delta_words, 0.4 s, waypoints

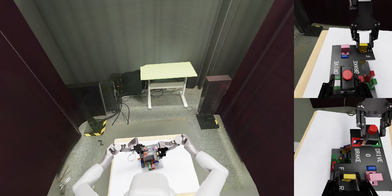R 60 1181 471, -70 70 -16, -22 0 98, 34. L -66 1167 514, 85 50 18, 21 0 -98, 43. Camera 1386, -2 71 71, 100 3 0

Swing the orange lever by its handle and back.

R up 1 away 1 tipaway 0 open 11 L right 1 down 1 near 1 close 1
